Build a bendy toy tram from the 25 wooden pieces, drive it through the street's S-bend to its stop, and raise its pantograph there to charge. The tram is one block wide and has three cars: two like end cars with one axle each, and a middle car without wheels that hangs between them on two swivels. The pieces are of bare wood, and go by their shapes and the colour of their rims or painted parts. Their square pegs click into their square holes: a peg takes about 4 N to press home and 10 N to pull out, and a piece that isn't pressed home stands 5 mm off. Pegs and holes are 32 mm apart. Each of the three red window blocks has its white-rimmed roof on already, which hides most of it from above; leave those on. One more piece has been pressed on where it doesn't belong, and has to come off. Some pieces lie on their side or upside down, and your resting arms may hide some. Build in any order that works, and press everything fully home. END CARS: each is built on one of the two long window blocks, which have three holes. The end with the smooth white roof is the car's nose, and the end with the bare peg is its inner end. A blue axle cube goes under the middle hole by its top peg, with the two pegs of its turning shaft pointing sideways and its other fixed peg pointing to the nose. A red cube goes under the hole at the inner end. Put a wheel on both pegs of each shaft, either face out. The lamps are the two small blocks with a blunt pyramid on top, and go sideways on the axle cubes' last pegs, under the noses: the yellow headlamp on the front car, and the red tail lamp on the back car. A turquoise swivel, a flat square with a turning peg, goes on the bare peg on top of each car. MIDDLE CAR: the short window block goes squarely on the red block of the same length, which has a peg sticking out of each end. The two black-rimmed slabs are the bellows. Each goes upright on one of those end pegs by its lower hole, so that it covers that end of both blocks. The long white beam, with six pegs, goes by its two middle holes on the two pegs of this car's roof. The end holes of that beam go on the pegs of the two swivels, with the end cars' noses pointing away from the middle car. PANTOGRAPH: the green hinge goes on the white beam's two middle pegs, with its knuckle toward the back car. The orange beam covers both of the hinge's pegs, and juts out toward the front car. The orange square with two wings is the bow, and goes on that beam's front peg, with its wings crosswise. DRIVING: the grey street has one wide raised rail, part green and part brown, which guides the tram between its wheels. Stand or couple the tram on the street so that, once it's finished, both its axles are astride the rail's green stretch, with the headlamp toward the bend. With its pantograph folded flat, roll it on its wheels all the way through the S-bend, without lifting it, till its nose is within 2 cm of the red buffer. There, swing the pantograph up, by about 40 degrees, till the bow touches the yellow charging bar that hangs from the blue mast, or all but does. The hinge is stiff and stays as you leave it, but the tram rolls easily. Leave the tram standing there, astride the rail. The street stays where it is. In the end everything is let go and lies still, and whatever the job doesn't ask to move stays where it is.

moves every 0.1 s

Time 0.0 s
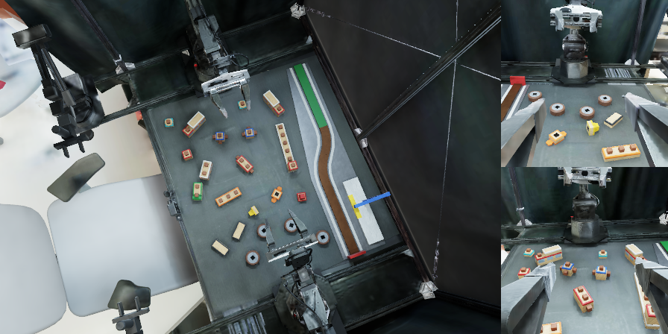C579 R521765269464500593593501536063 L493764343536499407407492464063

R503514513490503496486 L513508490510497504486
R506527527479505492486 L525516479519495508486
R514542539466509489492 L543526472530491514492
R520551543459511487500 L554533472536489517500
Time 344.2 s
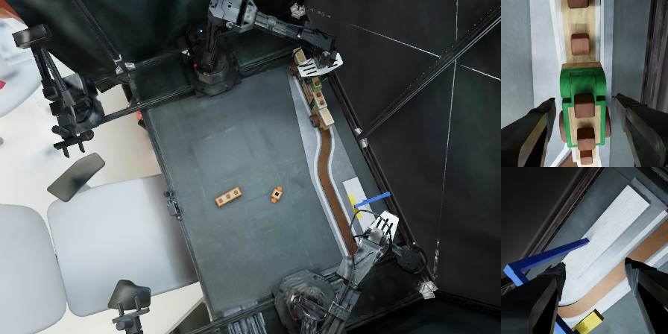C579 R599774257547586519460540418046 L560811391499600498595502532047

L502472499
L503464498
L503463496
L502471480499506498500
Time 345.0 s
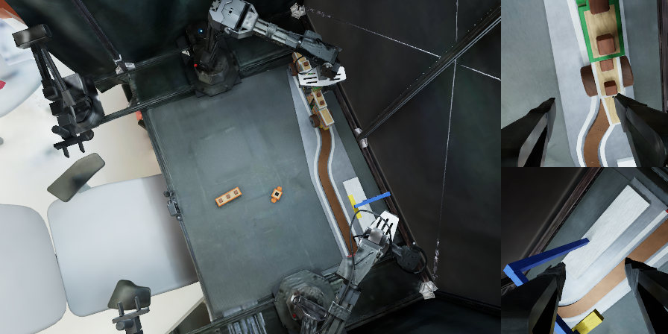C579 R599774257547586519460540418046 L558800372497600498600503510047

L479505415498528499500
L472506418498527499500
L468507420498527498500
L462507423498527498500
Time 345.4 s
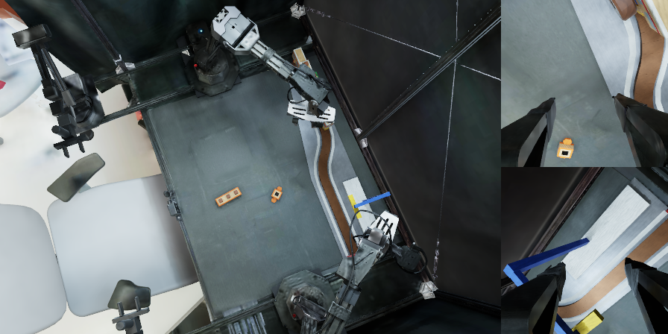C579 R599774257547586519460540418046 L547805345496600498597503477047

L457507425498527499500
L451507429498527499500
L447507431498527499500
L442507435497526499500
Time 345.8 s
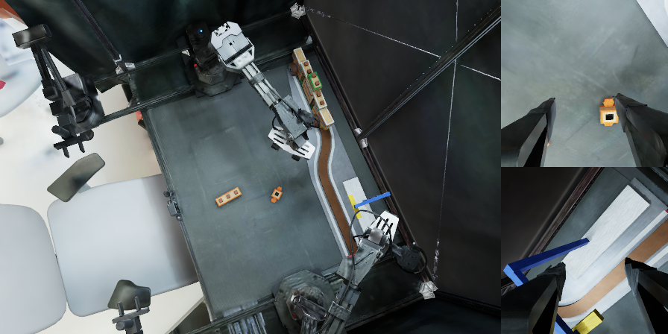C579 R599774257547586519460540418046 L529809322495600499585504447047

L438507439497526499500
L434507444497525499500
L432507448497525499500
L429507453497524500500
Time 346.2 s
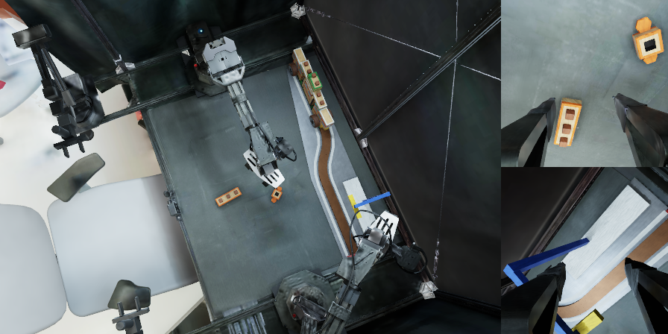C579 R599774257547586519460540418046 L506814304495600500566503425047

L428507458498524500500
L436507467498520500500
L444505473497517500500
L466506481497510499500
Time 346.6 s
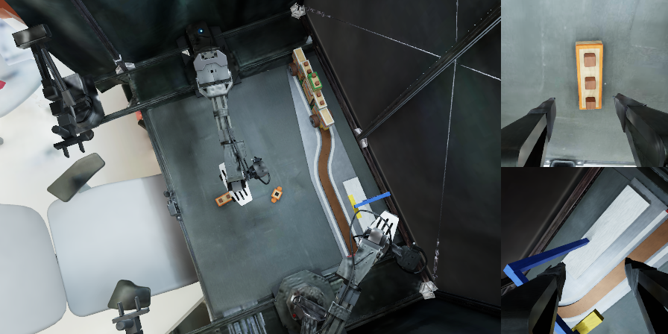C579 R599774257547586519460540418046 L485819294494600501547504412047

L483507486498505498500
L500513491499500497500
L510517494499496496500
L509511495498496497500
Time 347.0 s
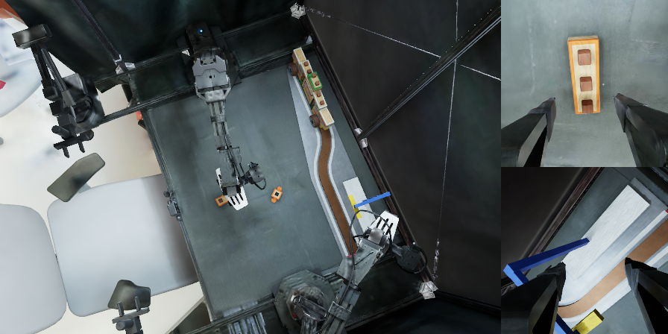C579 R599774257547586519460540418046 L484824292497600500546502411047

L505504498
L503499499
L503498499
L502498499
L502498500
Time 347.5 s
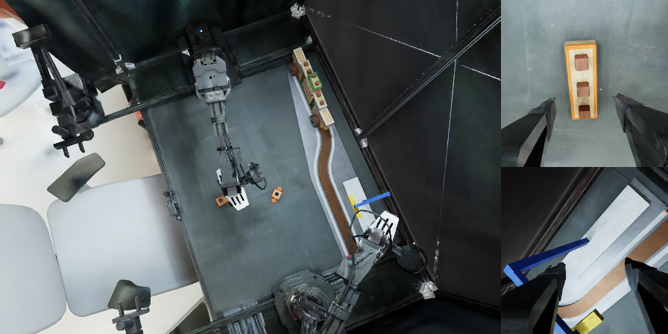C579 R599774257547586519460540418046 L485825292497600500547501412047

L501498500
L501497499
L501497499
L500497499
L500497499
L500498499
L500498499
L500498499
L500498499
L500498499
L500498499
L500498499
L500498499
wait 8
L500509500
L500521501
L500532502501501500500
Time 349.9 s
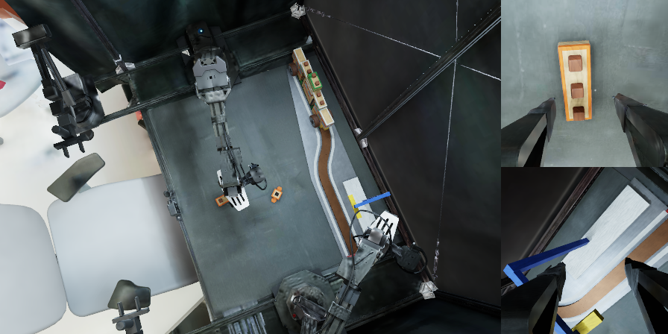C579 R599774257547586519460540418046 L485826290498600497548498412047

L499540505503501501500
L499541506504501501500
L499539507504501501500
L499529507504500501500
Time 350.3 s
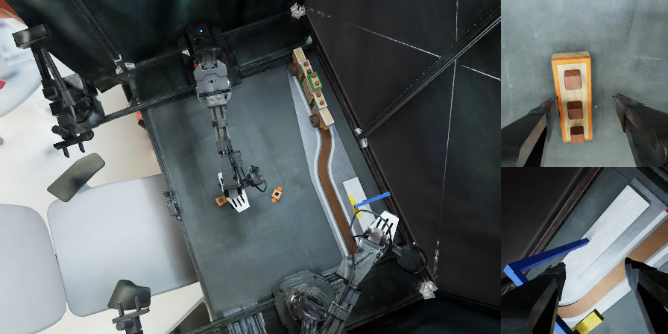C579 R599774257547586519460540418046 L485835289498600496548498412047

L499521508504500501500
L498516508504501501500
L498515508504501501500
L498515508504501501460
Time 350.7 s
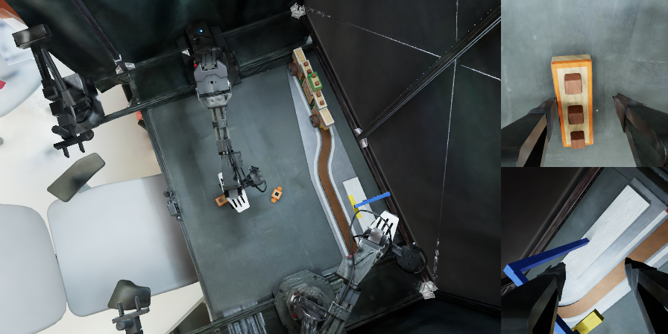C579 R599774257547586519460540418046 L485836290498600497548498412041

L498515508504500501460
L500512505503500500466
L499513505503501500485
L499511505
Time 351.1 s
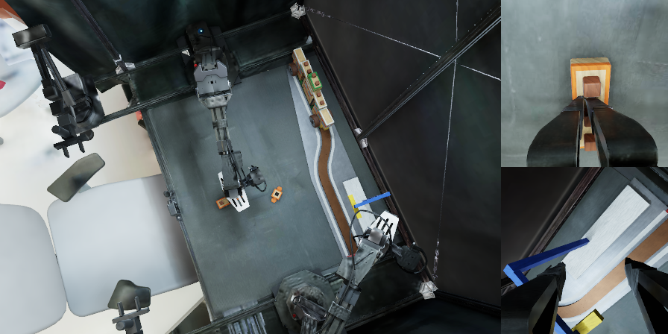C579 R599774257547586519460540418046 L485836290497600498548499412000

L499510505
L499510505
L499510505
L500510504
L499510504
L499510504
L499510505
L499510504
L499510504
L500510504
L499510504
L499510505502500500540
L499510505502500500540
L498511506503501500539
L497510507504500501520
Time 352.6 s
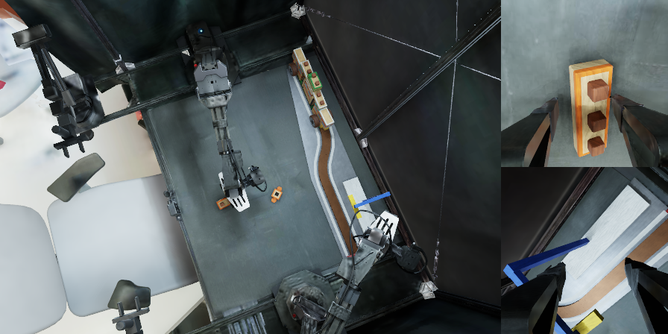C579 R599774257547586519460540418046 L486837290498600497548498412045

L498509505503500501507
L498507505
L498507504
L498507504
L498507504
L498487502501501500500
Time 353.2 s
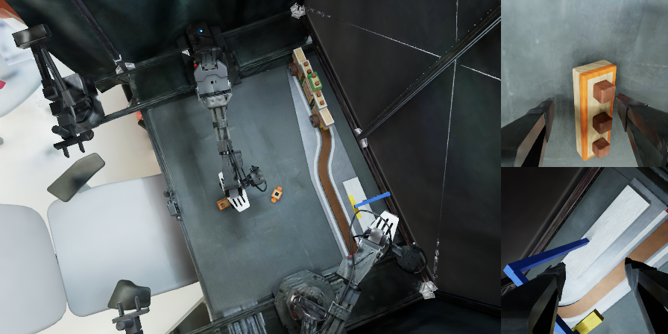C579 R599774257547586519460540418046 L485837290498600497548499412049

L499467500500501501500
L495457501500502501500
L492447496497503501500
L490452494496504501500
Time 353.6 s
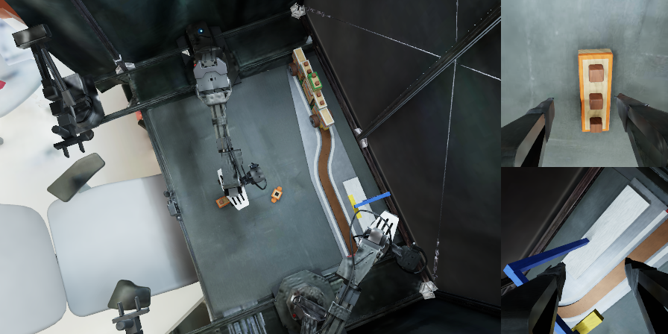C579 R599774257547586519460540418046 L484828293496600502547504412049

L489459494496504501500
L491471494496503500500
L495479495496502500500
L504492495497499498500
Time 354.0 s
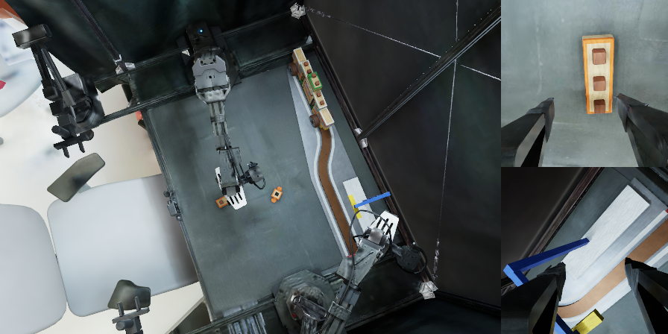C579 R599774257547586519460540418046 L483824293495600503545505411049

L510501494497497497500
L509500494497497498500
L506498496498498499500
L504498499
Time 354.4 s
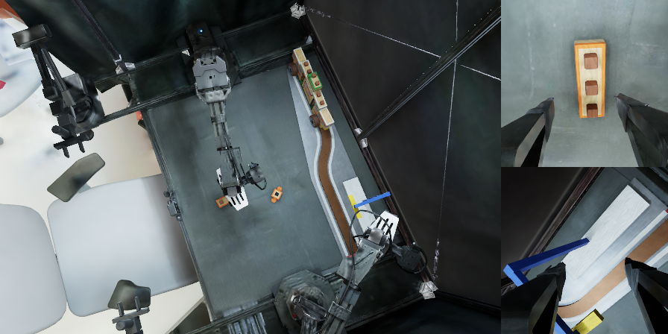C579 R599774257547586519460540418046 L484825292497600501546502411049

L502497499
L502497498
L502497499
L501497499
L501497498
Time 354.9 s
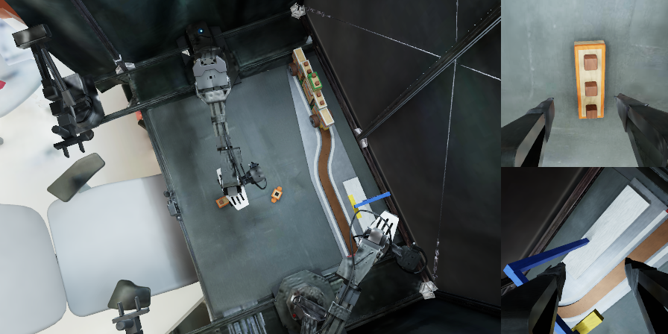C579 R599774257547586519460540418046 L485825292497600501547502412049

L501497499
L501497499
L501498499
L500498499
L500498499
L500498499
L500498499
L500498498
L500498499
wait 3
L501510496
L502520493
L502531494
L502538497
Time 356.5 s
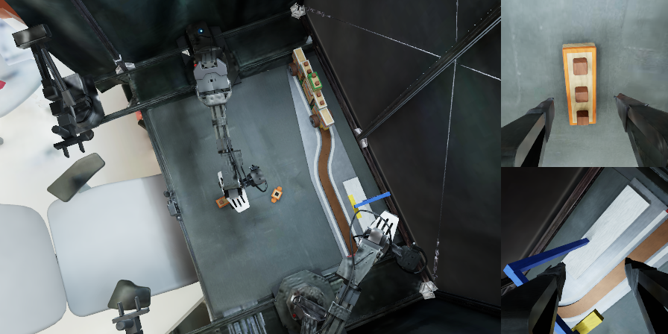C579 R599774257547586519460540418046 L485829289498600498547499412049

L501537501
L500536505
L500527506
L500518507503501500500
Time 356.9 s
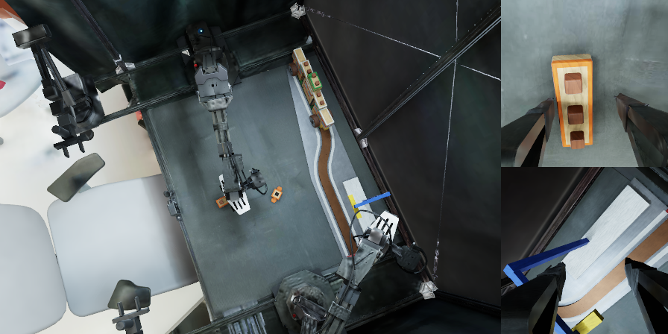C579 R599774257547586519460540418046 L486836288498600497547499412049

L500513507503501500500
L499512507503501500500
L499511507503501500460
L499511507503501501460
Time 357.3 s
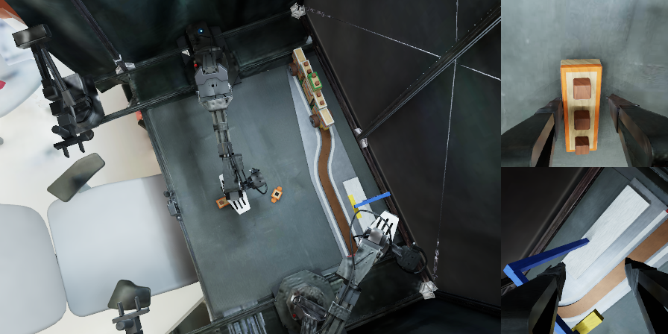C579 R599774257547586519460540418046 L486837289498600498547499412034

L499508505502501501464
L498507504502501500470
L499506503502500500470
L499506503502501500470
L498507503
L498507503
L499507504
L498507503
L498507503
L498507503
L498507503
L499507504
L500490502501500500490
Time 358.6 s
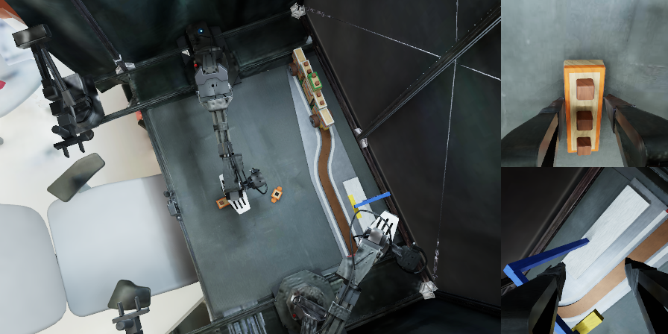C579 R599774257547586519460540418046 L486837289498600498547499412031

L499474499500500500490
L512463503499496500490
L525457505497493500490
L547454513496486499490
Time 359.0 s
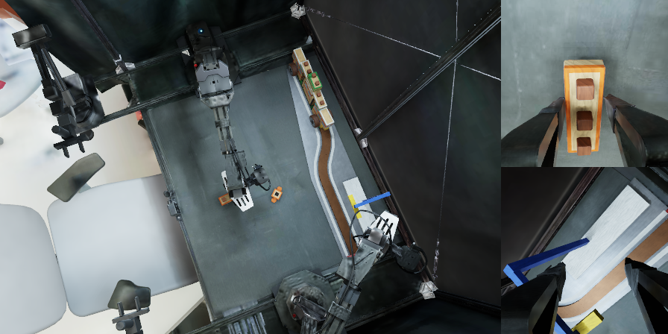C579 R599774257547586519460540418046 L490830292497600501551502414031

L561455521497481499490
R498494518498487497500 L568458530497478499490
R497489535495473494500 L570461535497477499490
R492481558494458489500 L566464541497477499490
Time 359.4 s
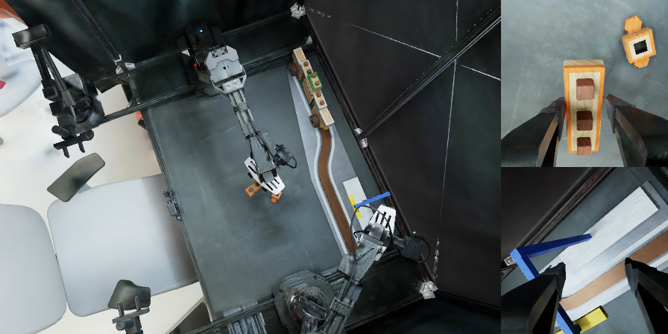C579 R599773264547585524480536409046 L514819303498600499571501430031

R488476570493450485500 L562467547498477499490
R483475578495448483500 L557469552498477499490
R480475581497450482500 L554469554498477499490
R475478582500455483500 L550471559499477499490
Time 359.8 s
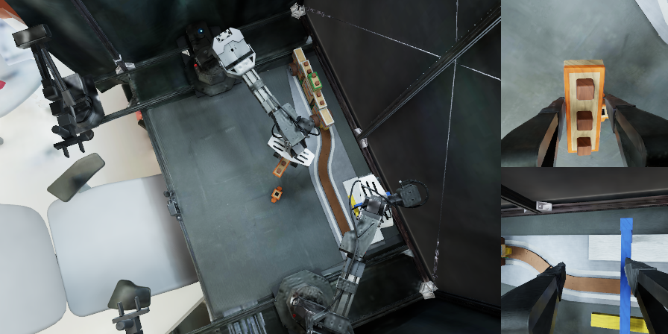C579 R595767290541580544545524414046 L535810321499600497588500453031

R472482582502459485500 L546471562499476499490
R467486580504464486500 L541472565499476499490
R465489578505468488500 L538473568499476499490
R459492577507471490500 L533473571499475499490
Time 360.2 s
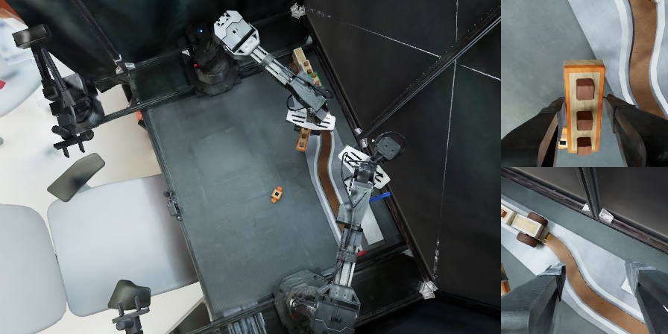C579 R586766317530574560581514443046 L551802344500600497598499480031

R457495575508474491500 L528474573499475500490
R453498572509476492500 L521475574499475500490
R450498569510476492500 L517476576499474500490
R450499562510478493500 L511478572499475499490
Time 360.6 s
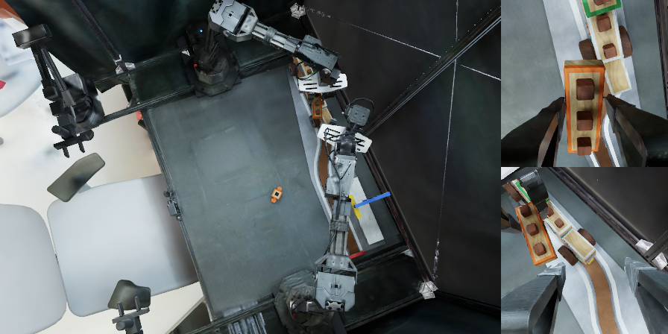C579 R571771342517568572595507471046 L559794371502600496599499512031

R451498556510481494500 L506481567499477500490
R459495543509485496500 L501488553499481500490
R465492533509488497500 L498495542500485501490
R479487518507493499500 L498507522500492502490
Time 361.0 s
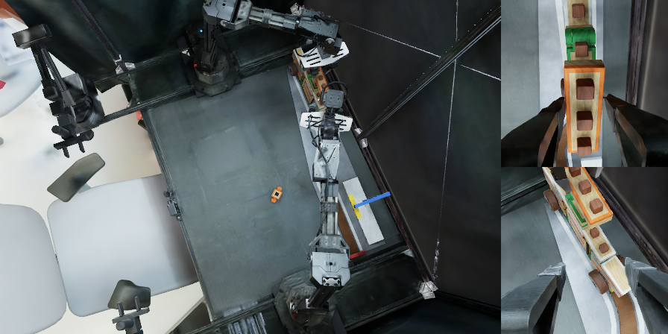C579 R559775357508563578599502489046 L561791390502600497594499533031

R489484508505497500500 L500515508500496502490
R494481502505499501500 L500513501
R496483501504500501500 L500507499
R496482501504500501500 L500504499
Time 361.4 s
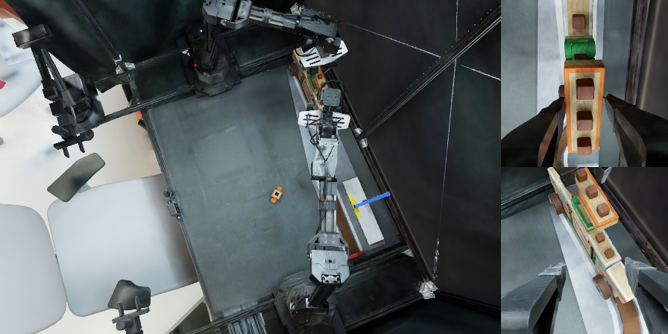C579 R558775358507562579599502490046 L561793391502600497594500535031

R496483500504499501500 L500503499
R497486500503500501500 L500503499
R497487499 L500503499
R498489499 L500503500
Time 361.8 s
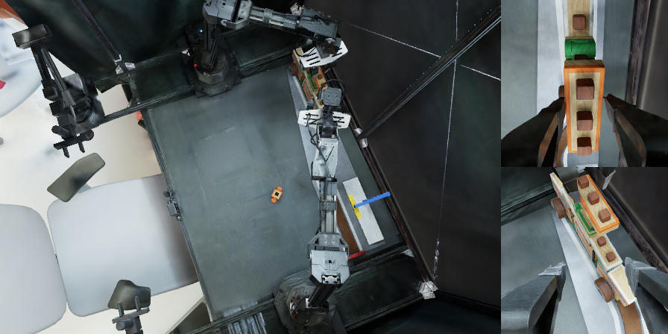C579 R557773358507560580599503490046 L561794391501600497594500535031

R498492499 L500502499
R499495499
R500497500
hold
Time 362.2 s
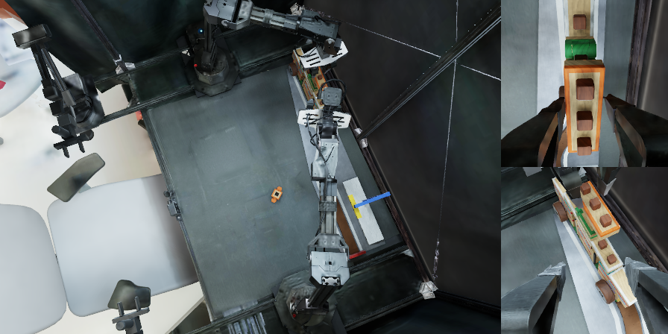C579 R557771358506559580599503490046 L561794391501600497593501536031

hold
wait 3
L499503499
L499506500
L499508500
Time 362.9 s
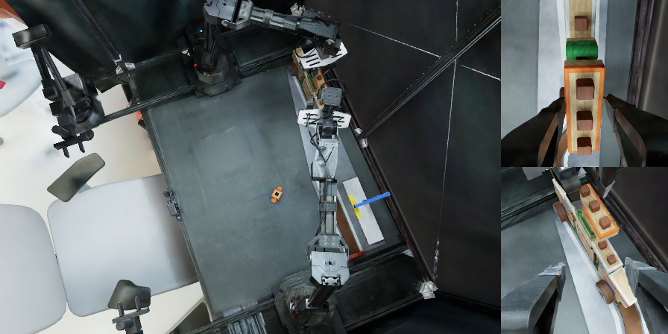C579 R557771358506559580599503490046 L561796391500600497593501536031

L499508500
L499508500
L500507500
L500505500
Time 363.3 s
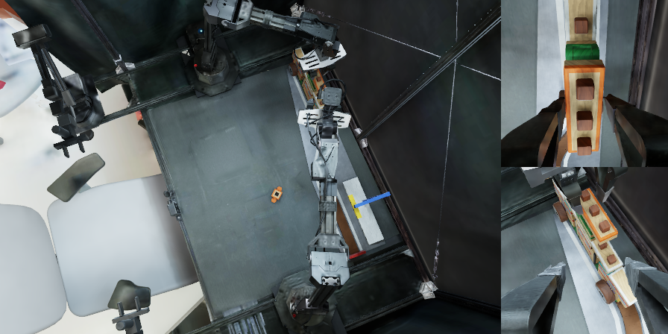C579 R557771358506559580599503490046 L561798391501600497593500536031

L500504500
L499503501
L499503500
L499502500
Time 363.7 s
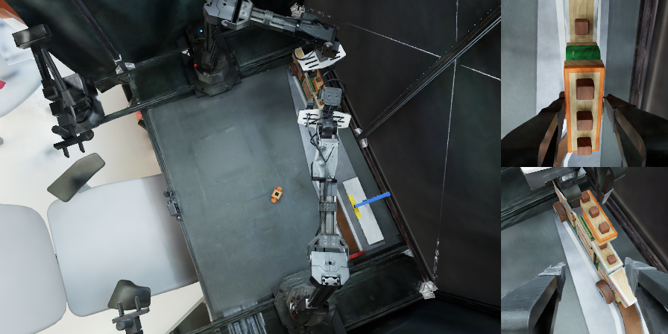C579 R557771358506559580599503490046 L560799391501600497593501536031

L500502500
hold
L500502500
L499503500
L499503500
L500504500
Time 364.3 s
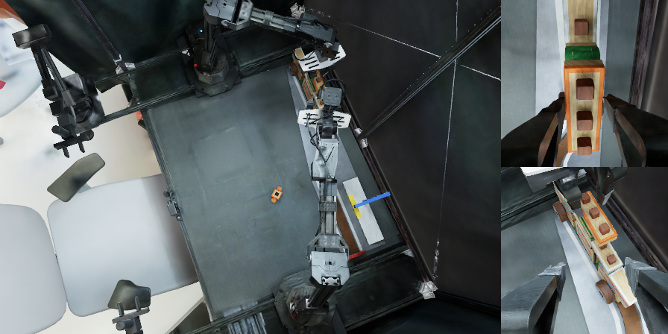C579 R557771358506559580599503490046 L561800391501600497593500536031

L499506500500500501490
L499509501501500502490
L498511502501500503490
L498510502
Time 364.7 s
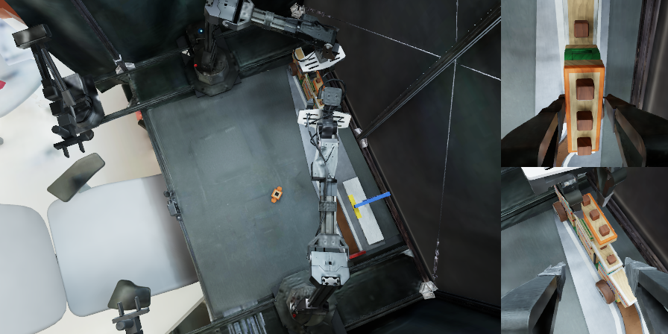C579 R557771358506559580599503490046 L561801391500600497593501536031

L497513502502500503490
L496515503502500504490
L496514503502501504490
L496511502502501503490
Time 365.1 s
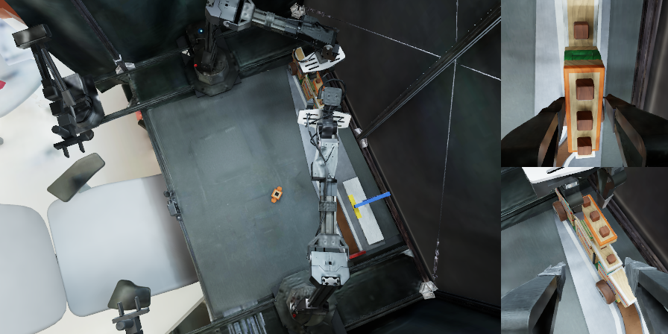C579 R557771358506559580599503490046 L561802391500600497593501536031

L496510502502501503490
L497507501501500502490
L499503500500500501490
L500500499500501500490
L500498498499500499490
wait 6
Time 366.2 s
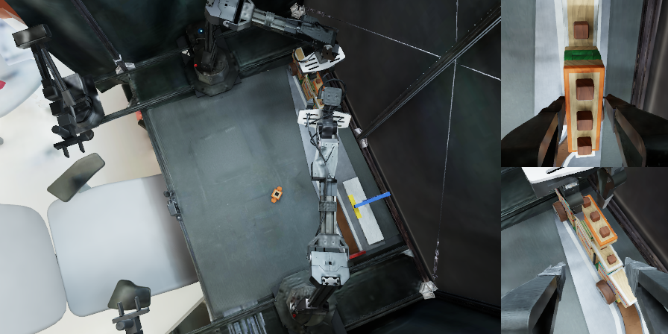C579 R557771358506559580599503490046 L561802391500600497593501536031

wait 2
R492514491494501503500 L500499501500500500517
R483527481489502507500 L500499500500500500517
R473543467482504511500 L500486500500500500515
R466550456477505513500 L500472501
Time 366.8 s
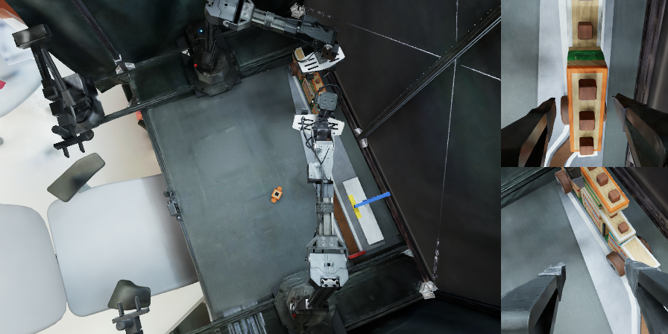C579 R552781351504571571598510484046 L560801391498600497593503536046

R464552447475507513500 L499465504500500498500
R466552442474507512500 L496464506499501496500
R469548437473508510500 L491469511499500494500
R472546434473509509500 L487473515499500493500
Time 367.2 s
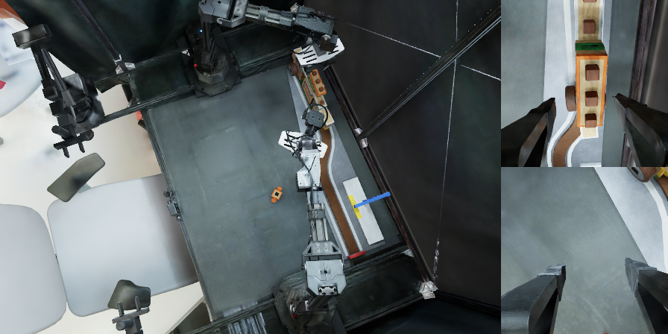C579 R540798332498589546594517469046 L557791392502600496593500536047

R474542430472510507500 L490483513499500495500
R476540428472510505500 L495493508
R479535429474509503500 L500498504
R483533432475508501500 L501499502
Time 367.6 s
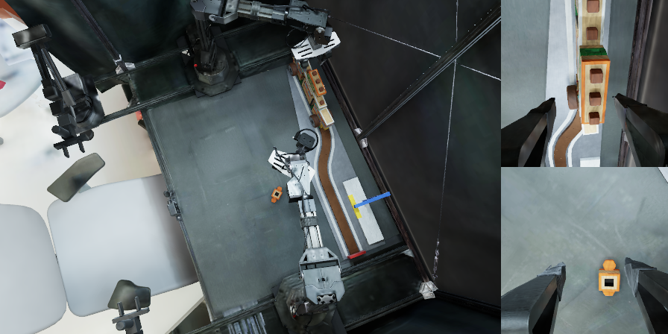C579 R532810309497599517588511453046 L555788394504600495593498536047

R488528444480505499500 L502499503
R491525455484503498500 L502499502
R495526473490498497500 L502499502
R497528485494494497500 L501499501
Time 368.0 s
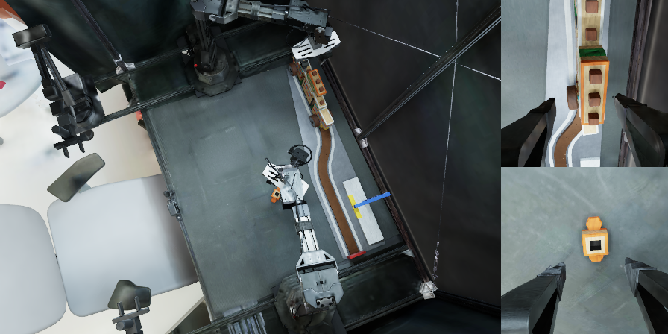C579 R529817296498600502587502450046 L555788395504600495593498536047

R500522492497495497500
R501515493497497498500
R501510494497499499500
R501509494497499499500
